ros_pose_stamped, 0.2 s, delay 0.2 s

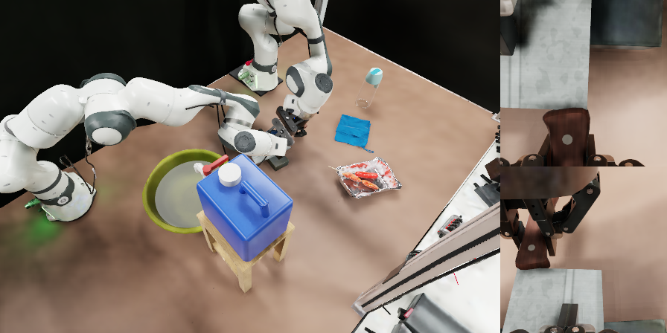R 374 239 57, -12 66 -74, 93 -18 -31, 1. L 345 337 48, -31 0 -95, -94 18 30, 28. Camera 842 -366 1004, -41 39 -82, 68 73 0
right_pose: {position: {x: 0.3740, y: 0.2392, z: 0.0566}, orientation: {x: -0.751, y: -0.553, z: -0.160, w: 0.324}}
right_gripper: {position: 0.0008}
left_pose: {position: {x: 0.3447, y: 0.3374, z: 0.0475}, orientation: {x: 0.632, y: -0.759, z: -0.098, w: 0.120}}
left_gripper: {position: 0.0279}

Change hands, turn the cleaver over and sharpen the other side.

right_pose: {position: {x: 0.3820, y: 0.2396, z: 0.0523}, orientation: {x: -0.748, y: -0.559, z: -0.156, w: 0.322}}
right_gripper: {position: 0.0000}
left_pose: {position: {x: 0.3510, y: 0.3393, z: 0.0525}, orientation: {x: 0.637, y: -0.754, z: -0.100, w: 0.126}}
left_gripper: {position: 0.0000}
